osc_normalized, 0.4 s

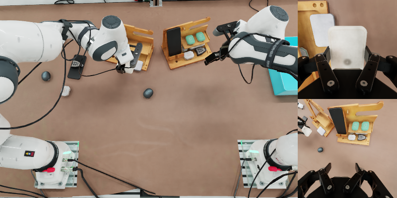R 416 -258 217, 8 32 -95, 41 -87 -26, 88. L 457 174 111, 1 0 -100, -95 31 -1, 66. Camera -48 26 1045, 32 2 -95, -1 -100 -3

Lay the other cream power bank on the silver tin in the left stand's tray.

[0.000, 0.000, 0.000, 0.000, 0.000, 0.000, -1.00, 0.126, -0.105, -0.163, 0.003, -0.003, 0.008, 0.40]
